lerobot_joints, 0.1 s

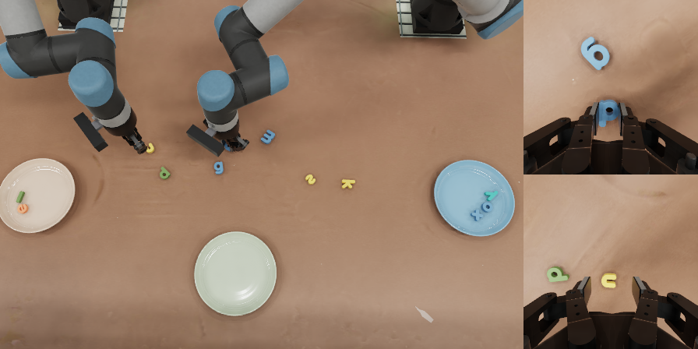R joints -169 -73 119 -136 -90 60, 464 -300 76, 0 0 -100, -76 -65 0, 48. L joints -244 -45 78 -123 -90 -29, 443 -67 23, -1 1 -100, -56 -83 -1, 22. Camera 876 51 1055, -32 -3 -95, -3 100 -2
{"right_j1.pos": -169.3, "right_j2.pos": -72.8, "right_j3.pos": 118.8, "right_j4.pos": -135.9, "right_j5.pos": -90.0, "right_j6.pos": 60.2, "right_grip.pos": 56, "left_j1.pos": -243.5, "left_j2.pos": -44.6, "left_j3.pos": 78.1, "left_j4.pos": -123.0, "left_j5.pos": -90.1, "left_j6.pos": -29.5, "left_grip.pos": 26}

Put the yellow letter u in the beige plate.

{"right_j1.pos": -167.2, "right_j2.pos": -70.9, "right_j3.pos": 119.4, "right_j4.pos": -138.4, "right_j5.pos": -90.0, "right_j6.pos": 66.0, "right_grip.pos": 56, "left_j1.pos": -243.6, "left_j2.pos": -46.1, "left_j3.pos": 77.4, "left_j4.pos": -120.8, "left_j5.pos": -90.0, "left_j6.pos": -29.5, "left_grip.pos": 0}
